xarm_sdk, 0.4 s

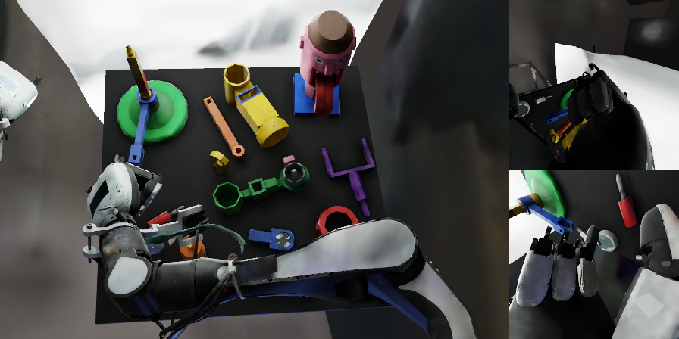R 400 147 54, -3 2 -100, -84 -53 2, 64, tips 40 110 64, 43 21 71, 24 70 -1, 38 69 -17, 50 68 -32. L 500 360 159, -10 11 -99, 97 -19 -12, 97, tips 19 -127 78, 16 -4 80, 20 -72 15, 37 -71 4, 53 -69 -8. Camera 150 -3 854, 37 -2 -93, -3 -100 0
right.set_servo_cartesian([400.4, 146.7, 54.5, 179.0, 1.9, -57.7])
right.set_gripper_position(576)
right.move_thumb(39.7, 110.4, 63.9)
right.move_index(42.5, 21.4, 70.9)
right.move_middle(23.7, 69.5, -0.9)
right.move_ring(38.0, 69.5, -16.5)
right.move_little(49.8, 67.9, -32.0)
left.set_servo_cartesian([500.1, 359.6, 159.0, -173.0, -4.8, 78.3])
left.set_gripper_position(850)
left.move_thumb(18.8, -127.2, 77.9)
left.move_index(16.2, -4.1, 79.8)
left.move_middle(20.2, -72.3, 15.2)
left.move_ring(37.0, -70.7, 3.6)
left.move_little(53.2, -68.6, -7.9)

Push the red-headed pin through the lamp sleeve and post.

right.set_servo_cartesian([402.4, 147.8, 44.8, 179.4, 2.1, -57.4])
right.set_gripper_position(449)
right.move_thumb(40.4, 107.0, 63.6)
right.move_index(43.0, 24.6, 70.4)
left.set_servo_cartesian([500.9, 358.5, 159.6, -173.0, -4.7, 78.2])
